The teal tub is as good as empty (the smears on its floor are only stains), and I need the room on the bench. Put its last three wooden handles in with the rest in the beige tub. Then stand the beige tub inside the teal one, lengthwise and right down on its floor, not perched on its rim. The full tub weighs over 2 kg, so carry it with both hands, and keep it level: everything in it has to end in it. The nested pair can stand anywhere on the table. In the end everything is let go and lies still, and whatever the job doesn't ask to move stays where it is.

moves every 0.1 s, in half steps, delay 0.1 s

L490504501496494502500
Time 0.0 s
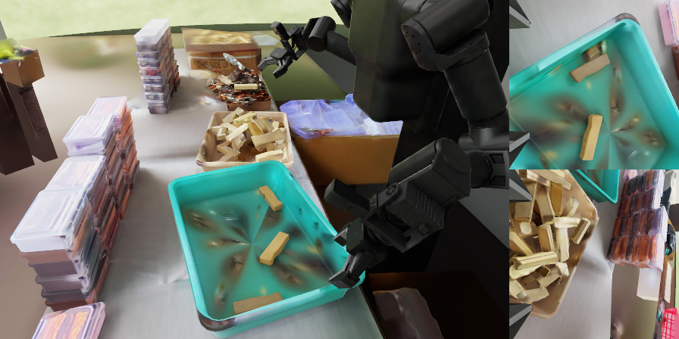C532 R506599584430558458449501586107e619580572 L536633372447584514527501596107e629588417

L478506504494490501500
L457512512490482503486e487508507
L439514513481474506486e479512510
L422520523477466508475
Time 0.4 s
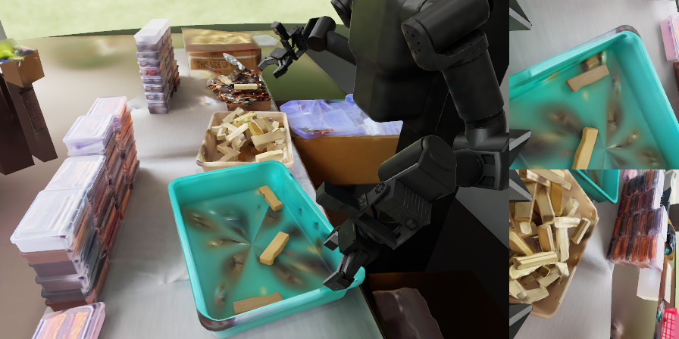C532 R506599584430558458449501586107e619580572 L531635371445584501515509598100e626590420

L407524526475460508483
L401528534477462510477e417534557
L401530530479462510485e426522526
L424544520485474507486
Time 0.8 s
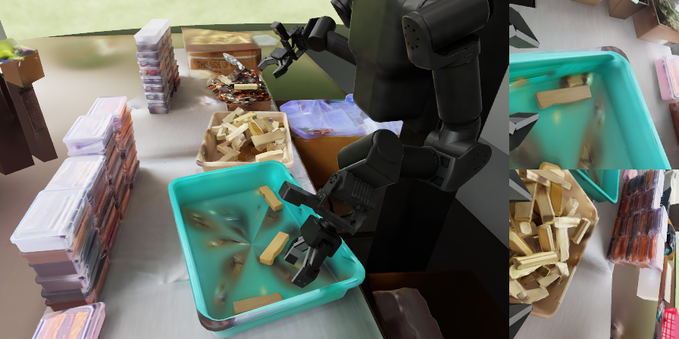C532 R506599584430558458449501586107e619580572 L513642373447577464481531593069e614596429

L439554507492486503493
L464554497496494502500
L476542494
L490524497e496500480
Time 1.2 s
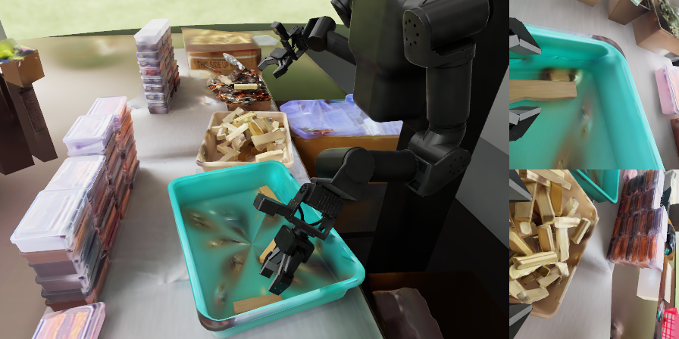C532 R506599584430558458449501586107e619580572 L505650374447574458476535591063e607597430

L498508498e500500480
L498496496
hold
hold
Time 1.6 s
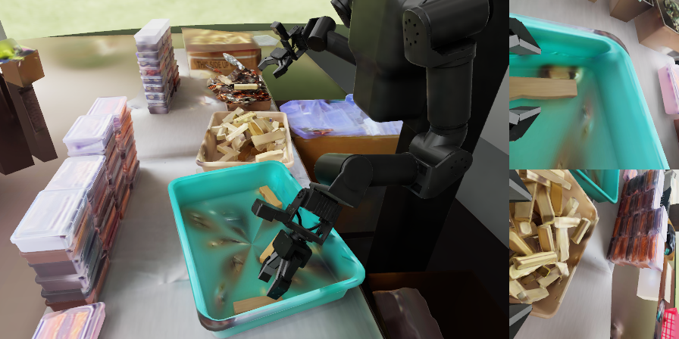C532 R506599584430558458449501586107e619580572 L504652373447574458475534591063e606598428

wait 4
L498508500500498500500
L498516500500496500500
L496522502502496500500
L496520502502496500500e496500478
L494518497e499498466
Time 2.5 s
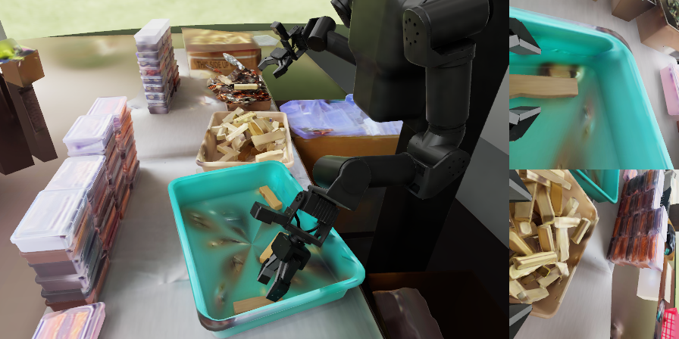C532 R506599584430558458449501586107e619580572 L503656374448574457473533590063e606598427

L495518490
L495520494
L492520495
L492518495e497496466
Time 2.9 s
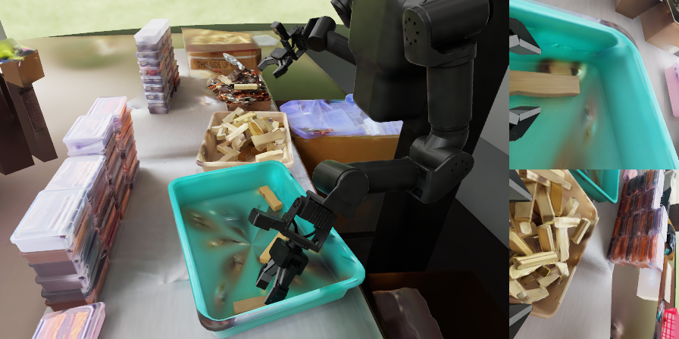C532 R506599584430558458449501586107e619580572 L503659373449574457473534590063e605597423

L494514495e501494460
L499504492498500498460
L500504498500500498460
L498502500500500500465
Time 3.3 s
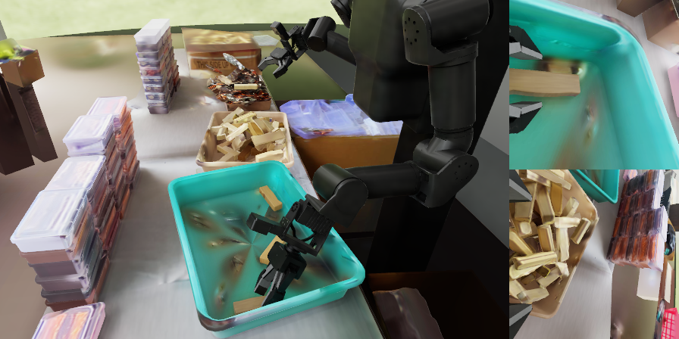C532 R506599584430558458449501586107e619580572 L502661372449574456473534590034e605597419

L498502500500500500483
L500502500500500500483
L500502500500500500483
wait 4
L506480505
L511460511
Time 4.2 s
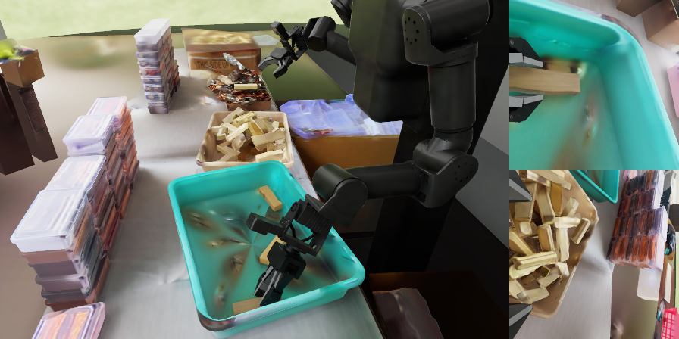C532 R506599584430558458449501586107e619580572 L503660372450575456473534590034e606597419

L518420526500502502490
L527396538500504502490e541490486
L516404576500518504490e544486478
L507422603498530502490
